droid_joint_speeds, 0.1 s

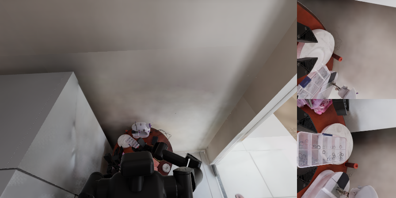R joints -31 -34 64 -108 -46 34 -15, 424 69 79, 51 60 -62, 75 -66 -1, 67. L joints 33 0 3 -118 23 12 -3, 396 210 83, 92 -9 -37, 6 -92 38, 30. Camera -113 -70 1346, 66 -1 -75, -3 -100 -2

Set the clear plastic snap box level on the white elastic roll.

[-0.06, 0.22, 0.04, 0.16, 0.02, 0.02, -0.02, 0.75, 0.00, 0.00, 0.00, 0.00, 0.00, 0.00, 0.00, 0.70]
